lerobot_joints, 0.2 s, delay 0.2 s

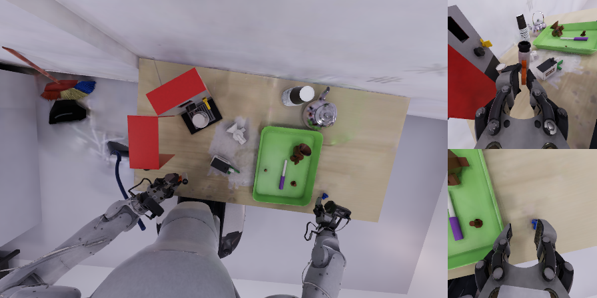R joints -146 -68 127 -95 -49 -19 8, 94 -565 72, 64 -18 -75, -27 -96 0, 45. L joints 121 -44 -53 -110 99 10 31, 171 73 198, 62 -77 -12, -77 -57 -29, 8. Camera 435 -65 912, -18 -3 -98, 11 -99 1
{"right_j1.pos": -146.4, "right_j2.pos": -67.9, "right_j3.pos": 126.9, "right_j4.pos": -94.7, "right_j5.pos": -49.0, "right_j6.pos": -18.9, "right_j7.pos": 7.6, "right_grip.pos": 38, "left_j1.pos": 120.6, "left_j2.pos": -43.5, "left_j3.pos": -53.4, "left_j4.pos": -110.5, "left_j5.pos": 98.7, "left_j6.pos": 10.4, "left_j7.pos": 30.5, "left_grip.pos": 7}

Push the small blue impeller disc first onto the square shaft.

{"right_j1.pos": -142.2, "right_j2.pos": -67.4, "right_j3.pos": 127.0, "right_j4.pos": -83.6, "right_j5.pos": -51.3, "right_j6.pos": -23.5, "right_j7.pos": -2.2, "right_grip.pos": 38, "left_j1.pos": 120.6, "left_j2.pos": -43.5, "left_j3.pos": -53.4, "left_j4.pos": -110.5, "left_j5.pos": 98.7, "left_j6.pos": 10.4, "left_j7.pos": 30.5, "left_grip.pos": 0}
